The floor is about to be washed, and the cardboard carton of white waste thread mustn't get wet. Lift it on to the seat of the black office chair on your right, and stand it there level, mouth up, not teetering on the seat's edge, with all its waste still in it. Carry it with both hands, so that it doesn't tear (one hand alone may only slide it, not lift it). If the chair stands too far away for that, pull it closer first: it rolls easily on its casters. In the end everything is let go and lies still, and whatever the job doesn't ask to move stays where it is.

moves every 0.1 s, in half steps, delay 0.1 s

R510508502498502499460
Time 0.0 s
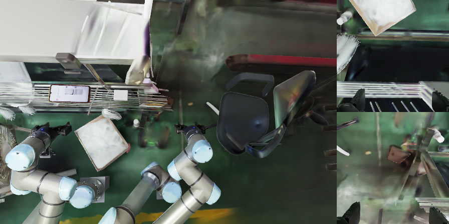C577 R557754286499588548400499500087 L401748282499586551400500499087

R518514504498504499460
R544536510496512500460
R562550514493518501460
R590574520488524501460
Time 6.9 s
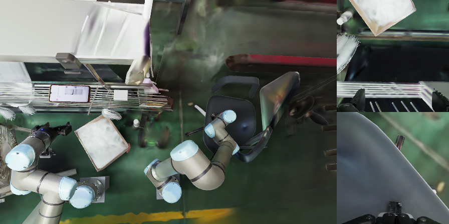C577 R628851301504600504440499580001 L401748282499586551400500499087

R465502490
R463502489
R463502489
R466502488
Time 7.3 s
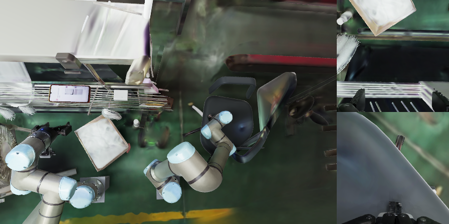C577 R622851299504600504440499580001 L401748282499586551400500499087

R466502488
R466502488
R463502489
R463502489
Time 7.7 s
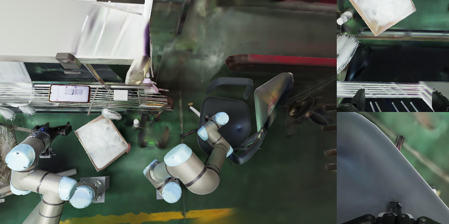C577 R616851298504600504440499580001 L401748282499586551400500499087

R463502489
R465502490
R465502490
R466502488
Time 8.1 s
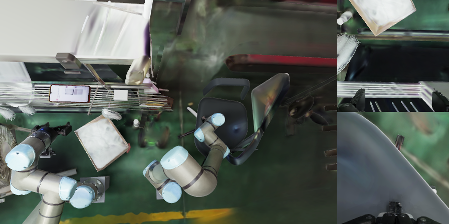C577 R610851296504600504440499580001 L401748282499586551400500499087

R466502488
R476502491
R478502494
R479502492
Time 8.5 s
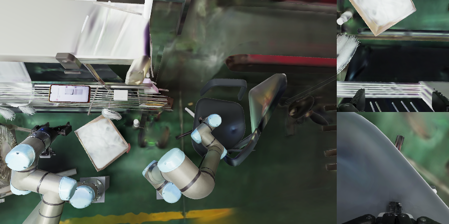C577 R606851295504600504440499580001 L401748282499586551400500499087

R475502492
R476502491
R479502492
R481502493
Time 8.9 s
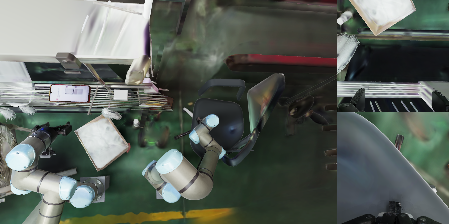C577 R602851294504600504440499580001 L401748282499586551400500499087

R483502494
R485502495
R485502495
R486502496
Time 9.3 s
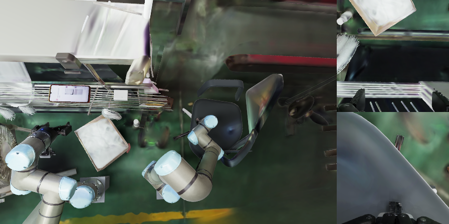C577 R600851293504600504440499580001 L401748282499586551400500499087

R486502496
R489502495
R489502495
R489502495
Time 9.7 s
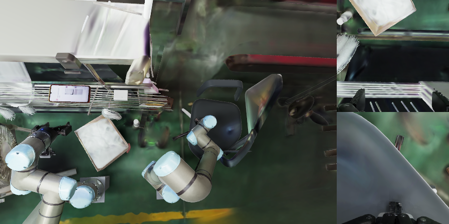C577 R599852293504600504440499580001 L401748282499586551400500499087

R488502497
R490502498
R491502496
R491502496
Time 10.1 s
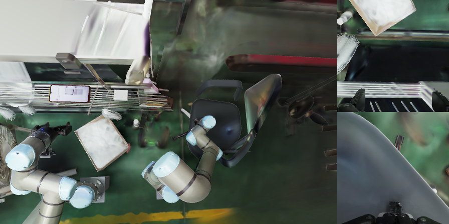C577 R598852292504600504440499580001 L401748282499586551400500499087

R489502495
R491502496
R491502496
R491502496
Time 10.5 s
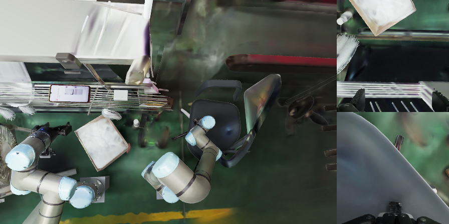C577 R597852292504600504440499580001 L401748282499586551400500499087

R491502496
R491502496
R491502496
R491502496
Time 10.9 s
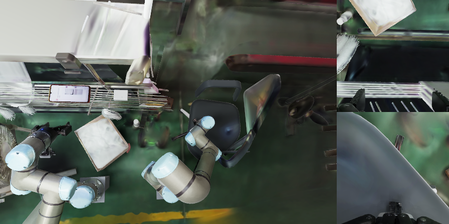C577 R596852292504600504440499580001 L401748282499586551400500499087

R495502497
R496502498
R496502498
R500500500
hold
R500498500
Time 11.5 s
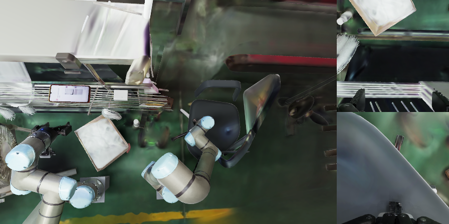C577 R595851292504600504440499580001 L401748282499586551400500499087

R500498500
R501496498
R501494498
R501492498
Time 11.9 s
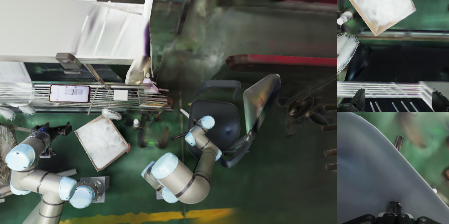C577 R596851292504600504440499580001 L401748282499586551400500499087

R500494500
R502496501
R501496503
R501496503
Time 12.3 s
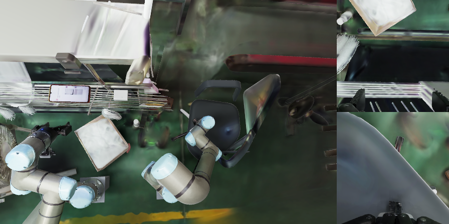C577 R595851291504600503440500580001 L401748282499586551400500499087

hold
hold
hold
hold
R496494498501500498538 L498510499497502501460
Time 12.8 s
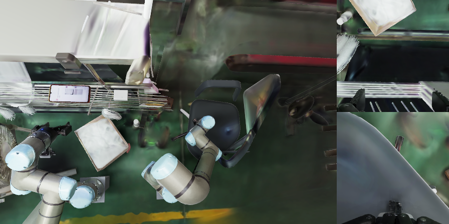C577 R596850292504600504440500580001 L401748282499586551400500499087

R493490497501500498538 L498522499497504501460
R477478492501500498536 L493552497493508501460
R466470488503500499524 L491574496490512502470
R437462479504498497513 L486608493484518506487
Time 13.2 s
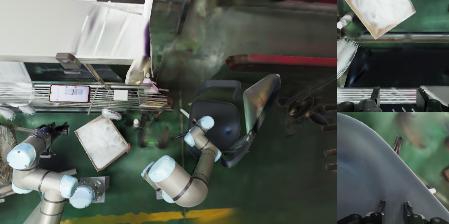C577 R593848291505600504440500580031 L400754282500588548400499503048

R418464472504498495500 L485628490483522508494
R393476465505498494500 L481644489480524508500
R382486460505498494500 L481646489480524508500
R371502454508498493500 L482650491480526510500
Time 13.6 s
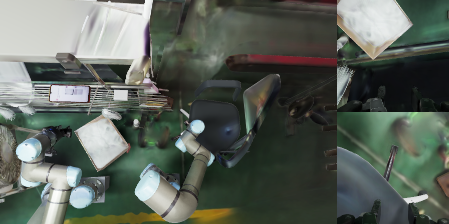C577 R578842286508599507440499580038 L397777280502592538402496517037

R366510452508498493500 L480650491481526513500
R363524453508498493500 L480648491482526514500
R361530452505498494500 L480648491482526514500
R363540453505498494500 L479646492482526514500
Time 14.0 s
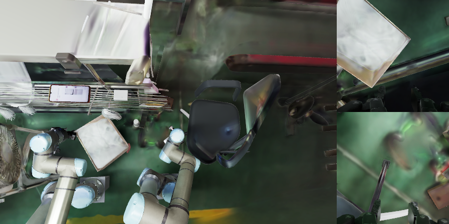C577 R553844277513598512438498579038 L394804279500596526406491533037

R365546454506498492500 L479646492482526514500
R367554454506498492500 L480642495484526515500
R369558454505498494500 L480640495484526515500
R369562454504498495500 L480634500483526516500
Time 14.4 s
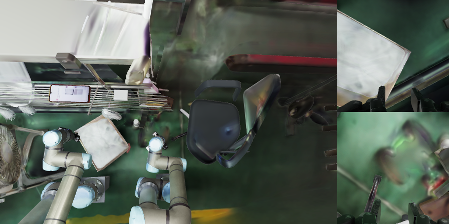C577 R528852269517597516437498578038 L390831278495599517414487550037

R371564454505498494500 L480628504482526516500
R373566455503498493500 L481620511480526515500
R372566457503500493500 L482614514480526515500
R372566457503500493500 L483604523478526514500
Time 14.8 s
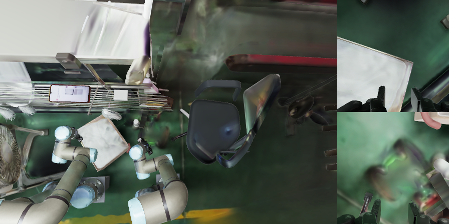C577 R505864261521596520436498577038 L387854279487599506425486565037

R372566457505500494500 L482598529475524515500
R374566458506498492500 L483588536473522514500
R375564461503500493500 L482584538473522516500
R387558464502500492500 L486568540475518515500
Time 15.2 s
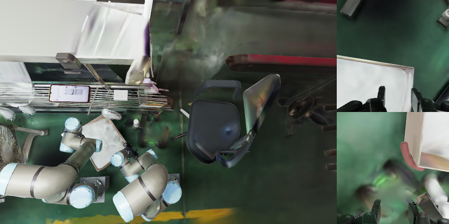C577 R481875254525594523436498577038 L383872284478597493437491577037

R398552467503500493500 L486560538476516513500
R420544473503500495500 L489542532481510511500
R435536478503500495500 L492534527484510510500
R459524487 L495520520489506508500
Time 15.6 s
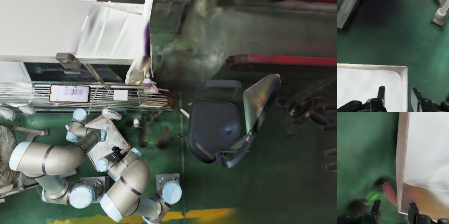C577 R463884248529593525436499577038 L381882290469594482445498583037

R472518489 L496514514491504505500
R491510496 L497506505
R497506496 L499504502
hold
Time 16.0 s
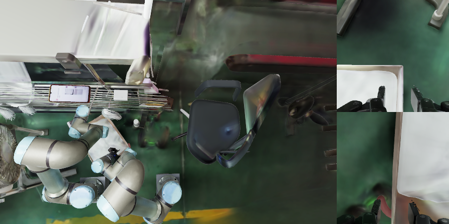C577 R458887247530592525436500577038 L381884293466592478447500585037

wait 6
R496508498 L499506502
R495514497501500498500 L500514504499502502500
R489534495503502495500 L500534509498504504500
R486546493505502494500 L502548514497506505500
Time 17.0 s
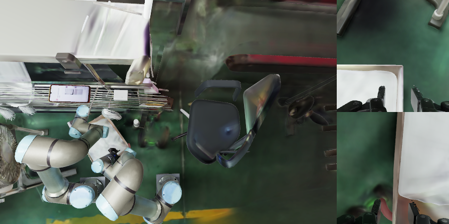C577 R458889247530592525436500577038 L380886293466591478447500585037

R486556493505502494500 L500556513497506505500
R489552495504502495500 L501552512497504505500
R494544499 L501546507
R496538500504500497500 L502540505
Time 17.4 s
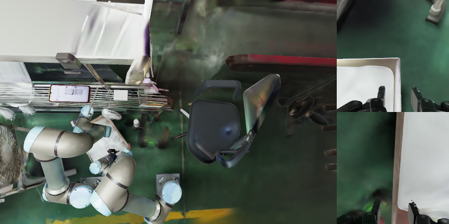C577 R456898245534590527437501578038 L381895295462590478450500586037

R497528501 L501528503
R498522499 L500520500
R498510499 L500510500
R497504501 L500504500
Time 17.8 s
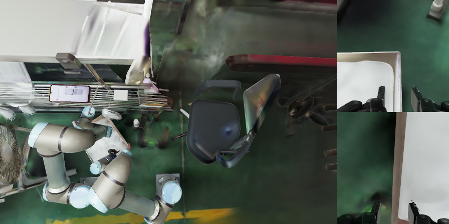C577 R456903245535589528437500578038 L381900295462590478450500586037

L499500502
hold
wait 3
R500500500500500500462 L500500500500500500462
R500500500500500500462 L500500500500500500462
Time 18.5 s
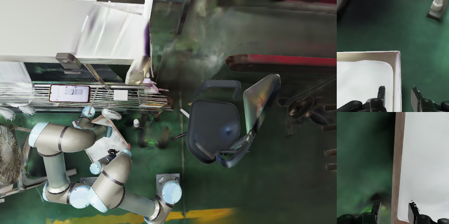C577 R455903245535589528437500578038 L381901295462590478450500586036

R500500500500500500463 L500500500500500500464
R500500500500500500478 L500500500500500500481
R500500500500500500493 L500500500500500500493
R500500500500500500495 L500500500500500500493
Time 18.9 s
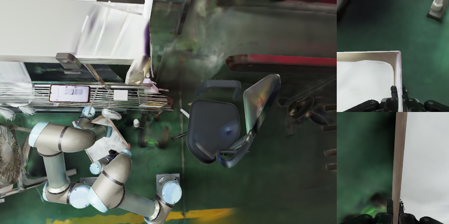C577 R455903245535589528437500578006 L381901295462590478450500586006

R500500500500500500495 L500500500500500500493
R500500500500500500495
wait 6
R500492500 L501492498
R502484501500498500495 L500482496
R511464505500492500495 L498462481500492500493
R519452507500486500495 L497448470500486500493
R532442513502478501495 L498436448502476501493
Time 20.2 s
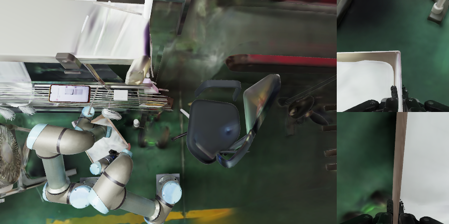C577 R456900246534589529435500576006 L380897293462590477448500585006

R540440514502472501495 L500434436502472501493
R548440520502466501495 L504438422502466501493
R549442523502464501495 L508442418500464500493
R550446526500462500495 L515446412503462499493
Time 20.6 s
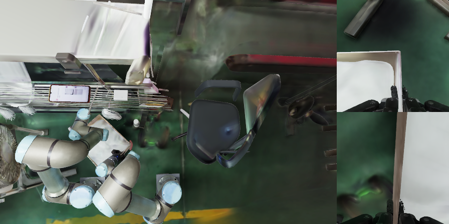C577 R464890248528589535422500563006 L380885281466589471433499574006

R549446528500462500495 L520446412503462499493
R548444529500462500495 L528446414501462498493
R548440529502462501495 L532444413501462498493
R547436531503462499495 L540442415501462498493
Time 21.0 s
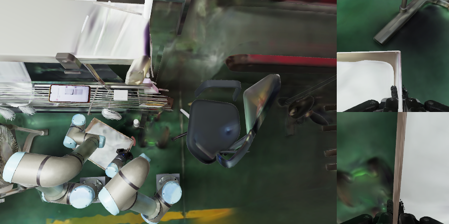C577 R473880253519589541409500542006 L384876265475590464417499556006

R546434533501462498495 L546440418501462498493
R548430538501464498495 L557438423499464497493
R550426539500464500495 L563434424501464498493
R555422544500464500495 L575430430501464498493
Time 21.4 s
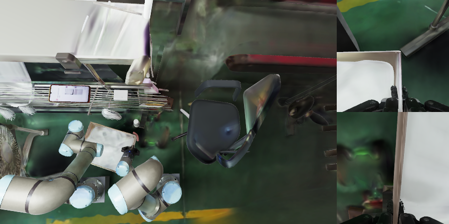C577 R482868259510589545402501520006 L393864250485590459406500535006

R555418548500462500495 L583426433501462498493
R561418553501464498495 L594426447499464497493
R561422553500466500495 L597426455498466499493
R566424556498470499495 L604424467498470499493
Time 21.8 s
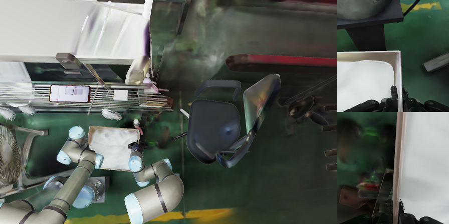C577 R493854268500589546400501497006 L408851239495590457401500512006

R568426557497472501495 L607422475498472499493
R570428558499474502495 L610424488498476499493
R572430558499476502495 L612426493498476499493
R574430555499478502495 L611426499499478502493
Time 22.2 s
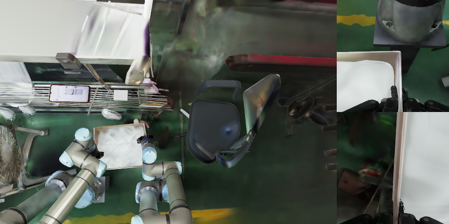C577 R506841279491590543402501479006 L427838235503589455400500495006

R576432554499480502495 L614426503499480502493
R578432550501484503495 L614426507499484502493
R579432548501484503495 L613428509500486500493
R583426544502488501495 L613428514501488498493
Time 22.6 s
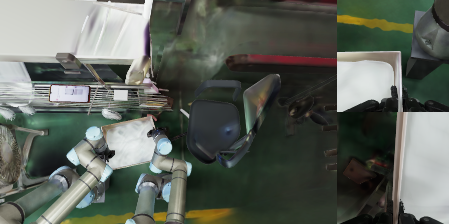C577 R520829288485590541405499468006 L447824235506589455402499483006

R585422540501488498495 L610428515502490496493
R586416534501492494495 L605432517502492492493
R582414528500494491495 L599436516501494489493
R577426525501498489495 L585454522500498487493
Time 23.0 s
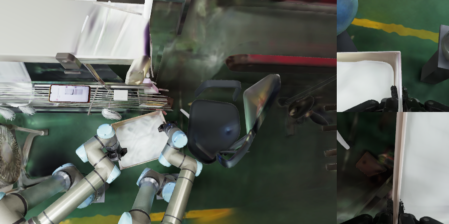C577 R536814295485590541408501462006 L466812238511589457403501477006

R570442524499500488495 L577464525497500488493
R557464525498500490495 L561480529497502488493
R549476523497502492495 L553484528498502490493
R533490515 L536492522499502493493
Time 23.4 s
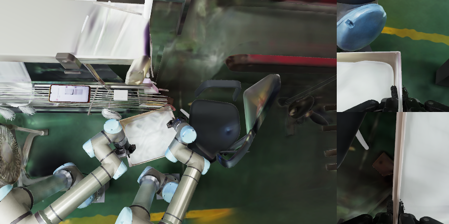C577 R548804300491591540408508462006 L479806242517588455403507477006

R522494510497500496495 L526494515
R507498503 L513496506
L507496503
L504496502
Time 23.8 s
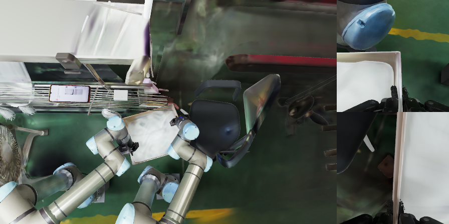C577 R552803302493592539408509462006 L483806245519587454403509477006

L504496502
L504496502
L504496502
L504496502
L504496502
R506500501 L511496505
R514500502500502500495 L518496509499500497493
R531492519500500496495 L538500518499498493493
R542482533500496491495 L555502524499496488493
R567480545500492491495 L586502530501494489493
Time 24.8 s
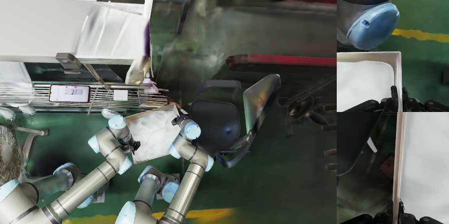C577 R556802304495592539408511462006 L486806247521586454403511477006

R584484547501492494495 L603500529502492492493
R604490538500494496495 L622498522500494496493
R612492531 L625494517498496495493
R607488504494500493495 L610490501494502493493
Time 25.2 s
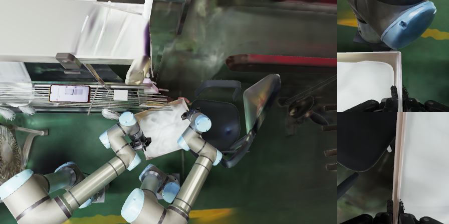C577 R572800312497592539410515458006 L505806252526585455405515473006

R594482485492504489495 L593488491493504488493
R578472466492506485495 L569488480490506484493
R571468463493508486495 L562490481492508483493
R571460467499508484495 L562494485497508483493
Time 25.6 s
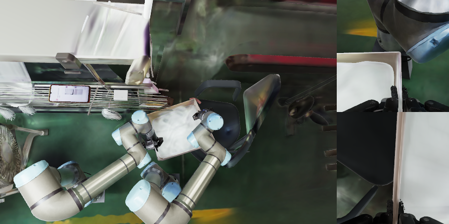C577 R589797309504594534410519460006 L521805250531581451406521474006

R575456473501508483495 L569500491501508483493
R585454485508506484495 L581504503506506483493
R590454492509506486495 L587506512510506485493
R587464504511506490495 L583506526511506490493
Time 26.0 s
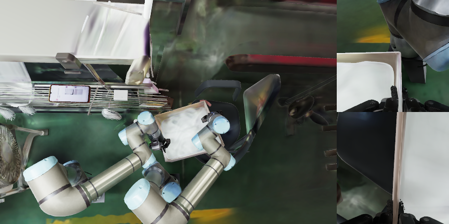C577 R603789305515592535411528465006 L534805249537578450407531479006

R580474509512506494495 L571506532512508494493
R573486515509506500495 L560504537509508500493
R568490515508508502495 L555500537508508502493
R567498518506508505495 L549496541506508505493
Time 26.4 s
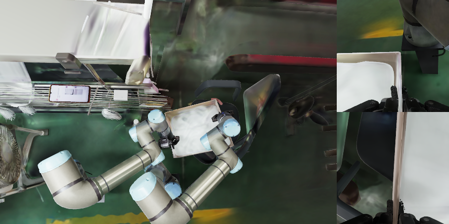C577 R618785306519590540410533470006 L547807255537581454407534486006

R567500518506510505495 L547494545506510507493
R568506521505510509495 L546490548505510509493
R565508522505510509495 L542490551505510509493
R562514523505510513495 L538488551504510511493
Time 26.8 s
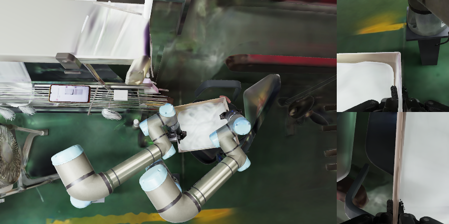C577 R630786310518589542407530477006 L555806264530584455405530492006

R562518523505510513495 L537488553503510512493
R561522520504512515495 L535486552502510514493
R559524519503512517495 L535486552501510516493
R556526518503512517495 L533484551501512516493
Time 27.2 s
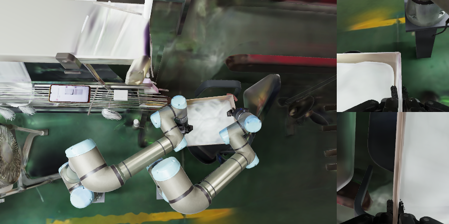C577 R641789314513589543404522484006 L562803273520587455403522499006

R551528518501510516495 L531484550503512517493
R547530518501510516495 L529486547503510517493
R545532517501510516495 L528486544501510516493
R541532513503510517495 L529488538501510516493
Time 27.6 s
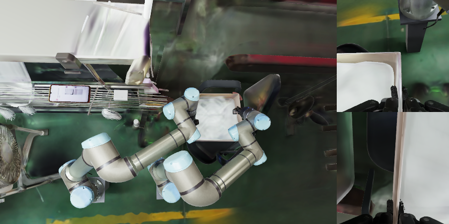C577 R651795317506590543401512491006 L567801282507589455401511506006

R538530509502508514495 L526488534502510514493
R530524507502506514495 L522490528501506512493
R523522507502506510495 L517494524500506509493
R514520504501504507495 L511502514499504506493
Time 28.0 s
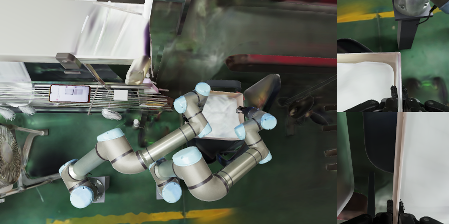C577 R657800319500590544400502496006 L572799289497589455401503512006

R508520502 L506510510
R502518501 L502514501
R502516501 L502516501
R500512500 L501510498
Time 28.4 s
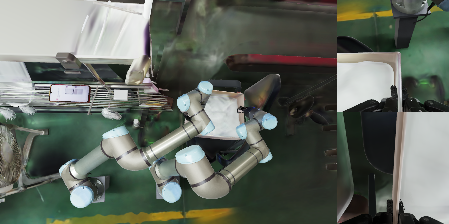C577 R658804319499590544400500497006 L573801290494589455401500513006

R500504500
hold
hold
R500498500500500500535 L499496497500500500533
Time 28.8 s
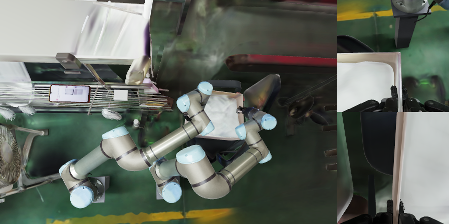C577 R658805319499590545400500497006 L573802290495589455401500513006

R500498500500500500535 L499496497500500500533
R500494500500500500534 L499494497500500500533
R500492500500500500522 L499498497499500502520
R500482500500500500510 L498492495497498501506
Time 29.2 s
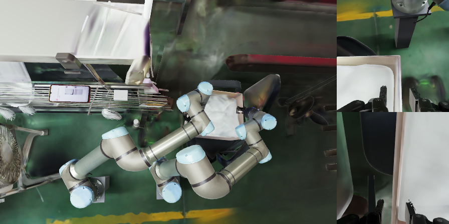C577 R658805319499590544400500497035 L573801290494589455401500513037

R499474497 L499486493
R498456495 L497476488493498497500
R497446492 L492466483491498496500
R495432487 L490456480489498495500
